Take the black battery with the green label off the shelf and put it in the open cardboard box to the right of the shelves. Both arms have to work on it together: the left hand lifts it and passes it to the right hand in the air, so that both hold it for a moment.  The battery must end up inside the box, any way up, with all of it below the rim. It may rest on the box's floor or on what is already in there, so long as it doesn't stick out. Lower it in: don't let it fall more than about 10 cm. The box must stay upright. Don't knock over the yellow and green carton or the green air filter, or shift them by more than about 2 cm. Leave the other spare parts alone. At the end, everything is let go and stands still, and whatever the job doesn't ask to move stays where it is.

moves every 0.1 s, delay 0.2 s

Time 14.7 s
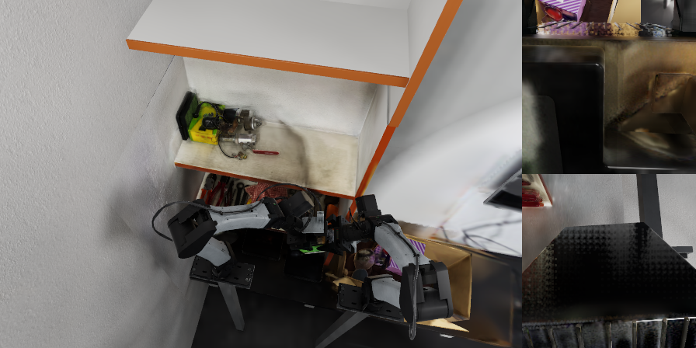C558 R549766359419558503493496400072 L544770359557582494491499400072

R500500502 L503498501
L503498501
L503497501
L503497500
L503497501
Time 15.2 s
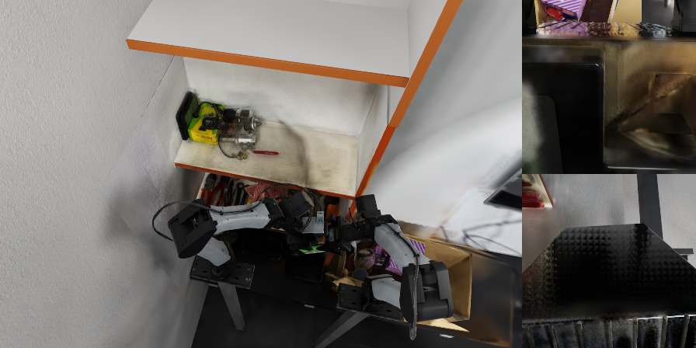C558 R549767359419559503493496400072 L544770359557582494491499400072

L503497501
L503497501
L503497501
L502497501
L490506502500499505527
L478515503501499512527
R509502501500501498490 L462510503501500517524
R509489501502499505490 L429528498499500531500
R518483501504497507490 L409532495496499537500
R527486501505496505490 L402525489495501538500
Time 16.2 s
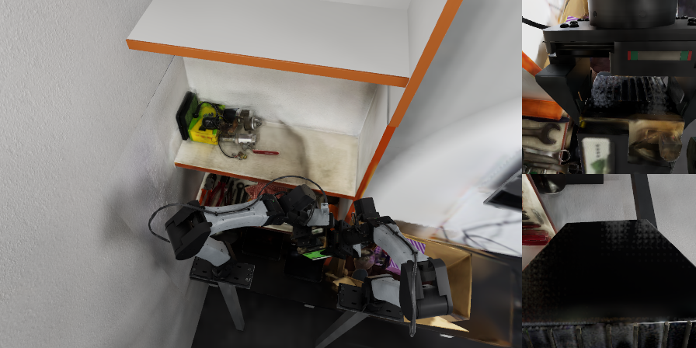C558 R555775357430571503487491401072 L550758362569573499493505400097

R541493499504496500490 L403520484493503537500
R550496497503496496490 L406521479491505537500
R555499497503496494490 L420539474488506537500
R557502495502495493490 L433554469485506537500
R555508493500495492490 L444563467484506536500
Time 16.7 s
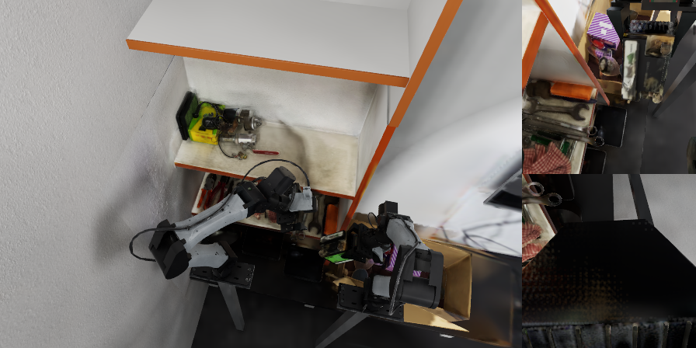C558 R576782357442582505478491403072 L535741369568573510500514401097

R554512491498495491490 L449562470484505534500
R554516493497496490490 L452558473486504532500
R556520496497497490490 L453557474486504531500
R558523500497498488490 L454553475487503529500
R560527502497499486490 L457545476488502526500
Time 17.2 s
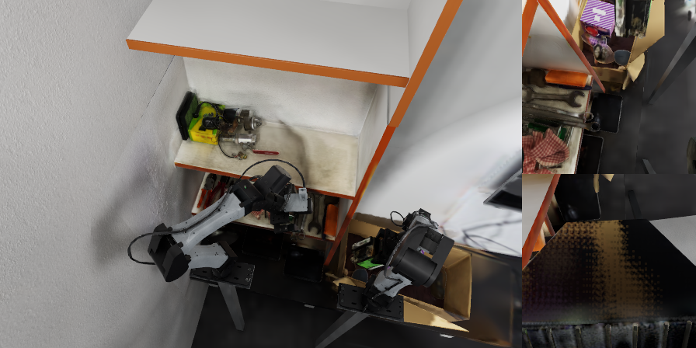C558 R604793356463593503472492404072 L530743367562578507496512401097

R561530504497499485490 L463531479489501521500
R563532504496500484490 L470521481490500516500
R562537504495501483490 L474516482491500513500
R562541505495501482490 L478513483491500511500
R558548506497499487490 L482510485492499509500
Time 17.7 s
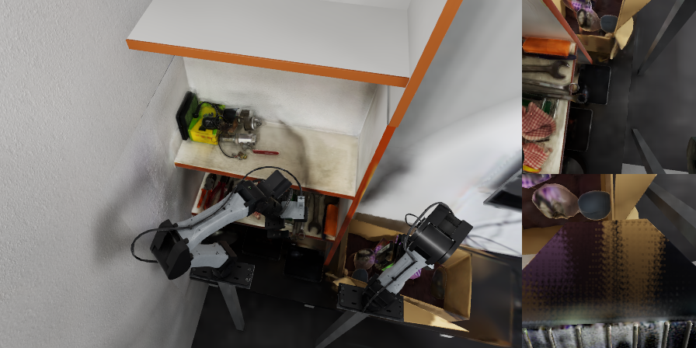C558 R628809357484599499465494406072 L525753365550587502492507401097

R555553506499498492490 L486507488494499507500
R549558507500497495490 L489505491495499505500
R543560507500496496490 L492503493496500504500
R532556507500495497490 L495501495497500502500
R523552506500495498490 L498500498
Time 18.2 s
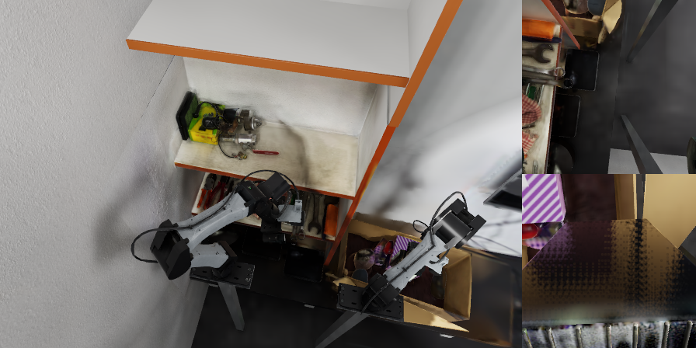C558 R647835359495600497461495408072 L520755362543590497491501400097

R515540503499496499490
R510532501498496500490 L502498500
R507519500498496500490 L503498500
R506511499498497500490 L503498500
R505502498498497500490 L503498500
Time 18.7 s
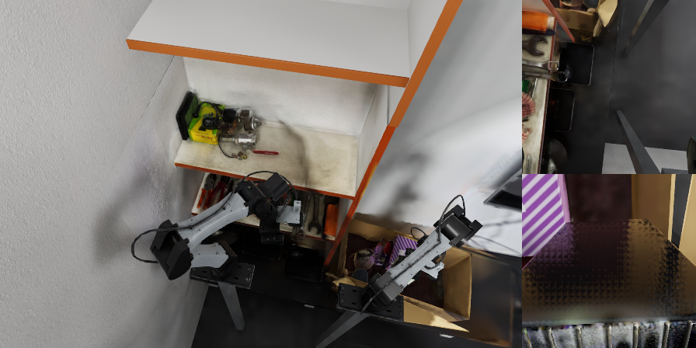C558 R653857362497600498462497408072 L519756361541591495492498400097

R504497497498497501490 L503498500
R503494497498497501490 L502499501
R502494496498497501490 L502499501
R502494495497497501490 L502499501
R501494495497497502490 L502499501
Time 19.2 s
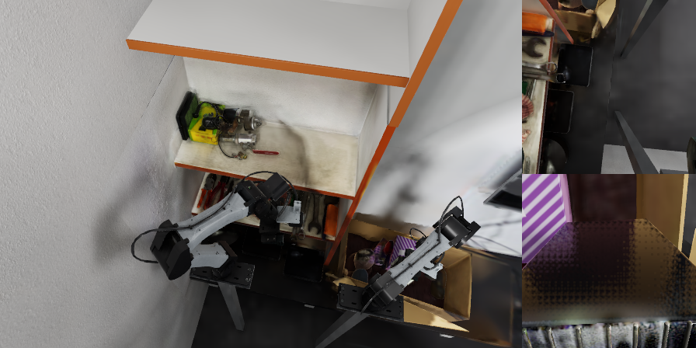C558 R654860363498600499462498408072 L519756360541591495492498400097

R501494495497497502490 L502499501
R501495496498498501490 L501499501
R501495497
R502495499
R502495501
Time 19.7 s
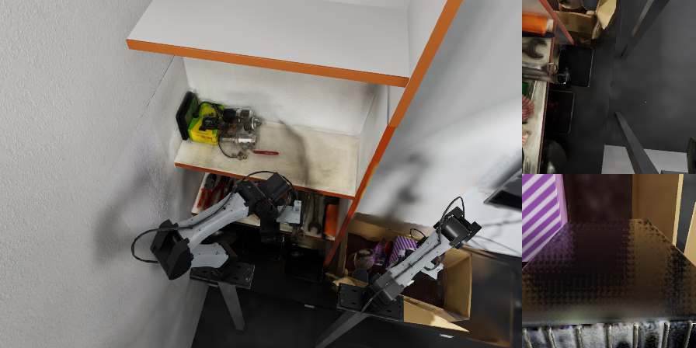C558 R654860361496600497465496407072 L519756361542591495492498400097

R502495502
R503495503
R503496503
R503496503
R503496503
R502497502
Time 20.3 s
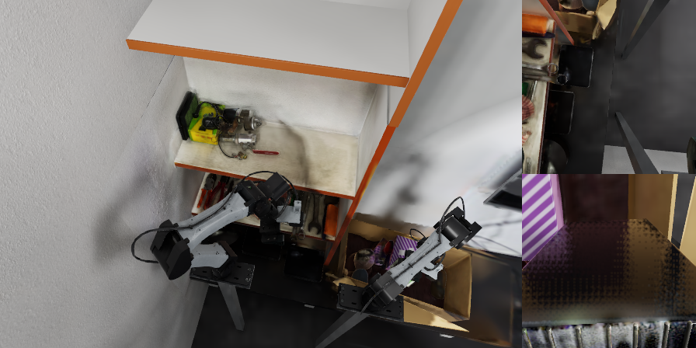C558 R654860361496600496465495406072 L519756361542591495492498400097

hold
hold
hold
hold
hold
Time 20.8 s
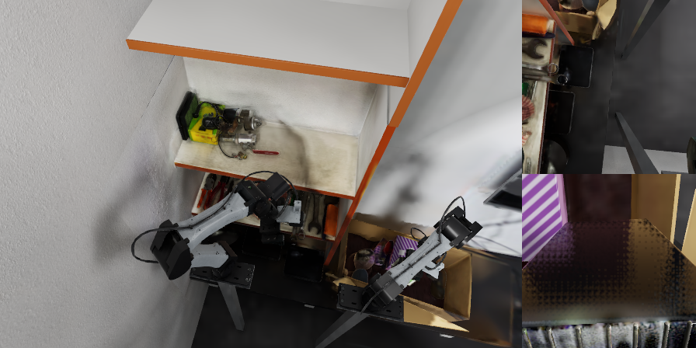C558 R655859361497600496465495406072 L519756361542591495492498400097

hold
R500516500499500501490
R500531499498500502490
R499531499
R494543495498500503490
R488548490497500504490
R485555488496500506490
R484559488496500505490
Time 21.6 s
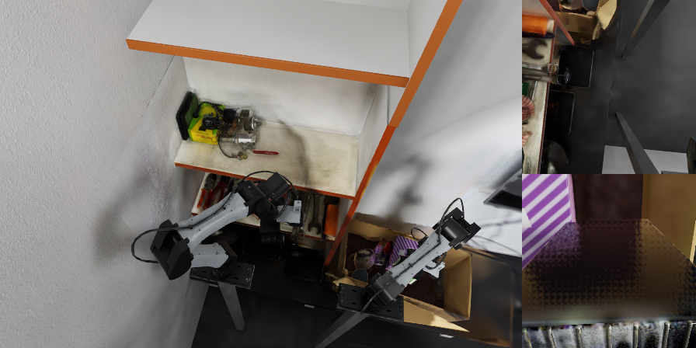C558 R658865364498600497465497406072 L520756361542591495492498400097

R485558489497500505490
R487555490497500504490
R489554492498500503490
R489553492
R487551491498500502490
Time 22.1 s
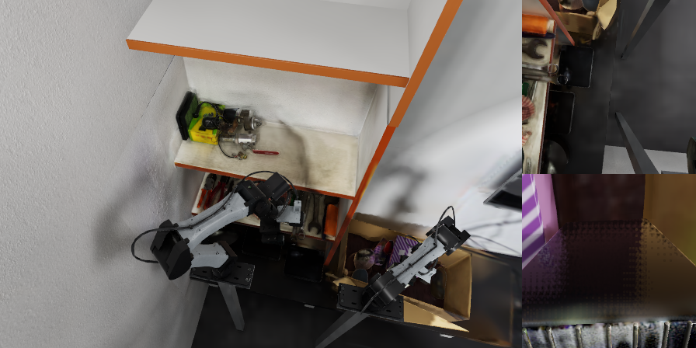C558 R657884363496600495465494406072 L520756361542591495492498400097

R484540489498500503490
R481536488498500503490
R482533488498500503490
R485533490
R486531491499501502490
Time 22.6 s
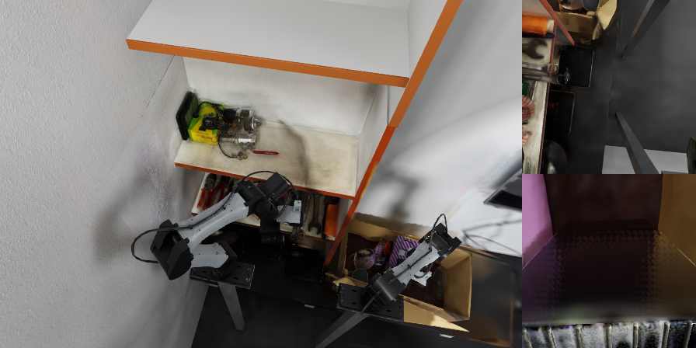C558 R658896364497600496465496406072 L520756361542591495492498400097

R485527491
R485525491499501502490
R484524490
R484524489
R483524490
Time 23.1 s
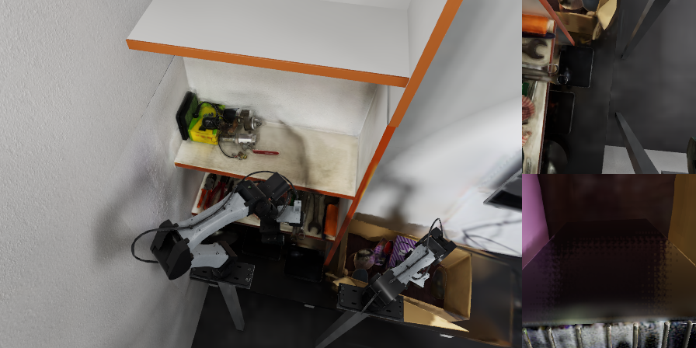C558 R659903365498600497465497406072 L520756361542591495492498400097

R484523491499500502490
R485519491
R486516492
R487514493
R487514493
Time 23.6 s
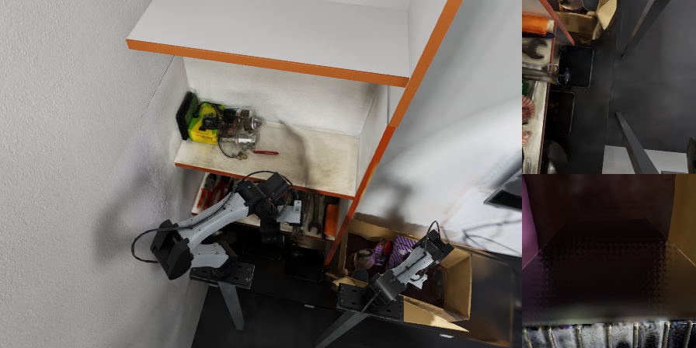C558 R658906364498600497465496407072 L520756361542591495492498400097

R487514493
R487514493
R487512493
R489508494
R492504497
R497501500
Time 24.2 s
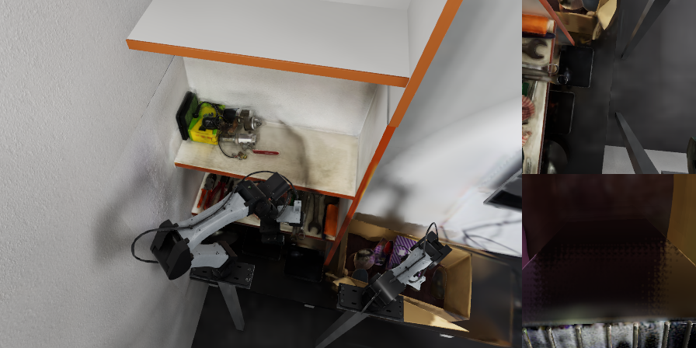C558 R656909362498600497465496407072 L520756361542591495492498400097

hold
hold
hold
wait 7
R500499498500500500515
R499499496500500500515
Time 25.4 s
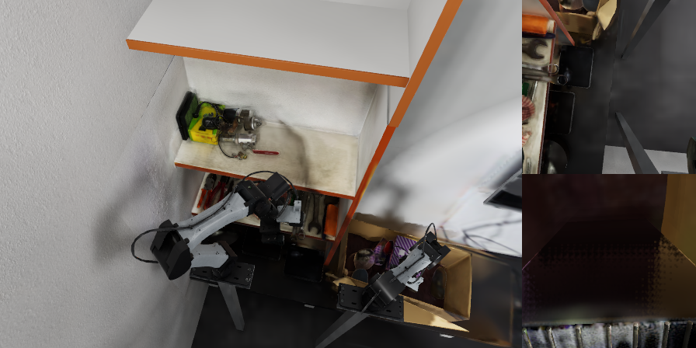C558 R655910362497600496465495407072 L520756361542591495492498400097

R500489498500500500514
R498483498499500501500
R497470499499500502500
R495462498
R495449497
